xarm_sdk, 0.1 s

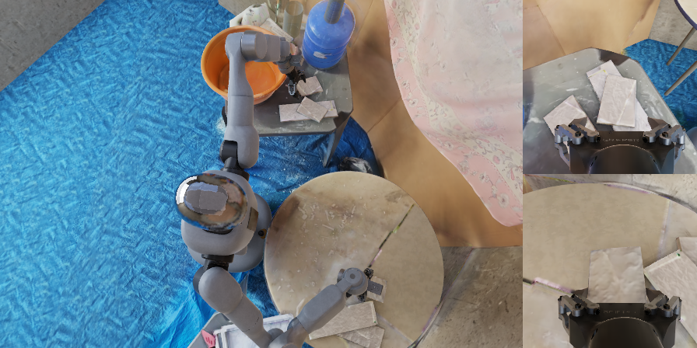R 638 -166 110, 49 -9 -87, -19 -98 0, 94. L 202 714 150, 49 -10 -87, -21 -98 0, 102. Camera 133 -81 1532, -4 23 -97, 98 18 0
right.set_servo_cartesian([637.5, -166.3, 109.9, -179.7, -29.7, -10.8])
right.set_gripper_position(787)
left.set_servo_cartesian([202.4, 714.0, 150.3, -180.0, -30.0, -11.9])
left.set_gripper_position(850)

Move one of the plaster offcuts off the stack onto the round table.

right.set_servo_cartesian([659.3, -136.9, 93.0, -179.7, -30.1, -10.1])
right.set_gripper_position(624)
left.set_servo_cartesian([202.5, 714.3, 150.3, -180.0, -30.0, -11.9])
